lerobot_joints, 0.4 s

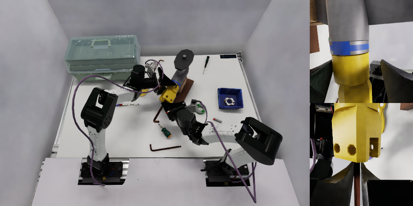R joints 55 84 27 42 33 88, 285 -9 151, 92 34 -21, -13 -25 -96, 10. L joints -26 115 68 31 48 -65, 382 -47 162, 25 -95 -20, -17 -24 96, 81. Camera -167 25 946, 50 2 -87, -1 -100 -2
{"right_j1.pos": 54.7, "right_j2.pos": 84.0, "right_j3.pos": 27.3, "right_j4.pos": 42.0, "right_j5.pos": 33.5, "right_j6.pos": 87.8, "right_grip.pos": 12, "left_j1.pos": -26.4, "left_j2.pos": 115.5, "left_j3.pos": 68.4, "left_j4.pos": 30.6, "left_j5.pos": 48.3, "left_j6.pos": -64.7, "left_grip.pos": 100}

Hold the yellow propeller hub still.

{"right_j1.pos": 54.7, "right_j2.pos": 84.0, "right_j3.pos": 27.3, "right_j4.pos": 42.0, "right_j5.pos": 33.5, "right_j6.pos": 87.8, "right_grip.pos": 0, "left_j1.pos": -31.4, "left_j2.pos": 108.6, "left_j3.pos": 80.2, "left_j4.pos": -4.8, "left_j5.pos": 34.3, "left_j6.pos": -38.7, "left_grip.pos": 100}
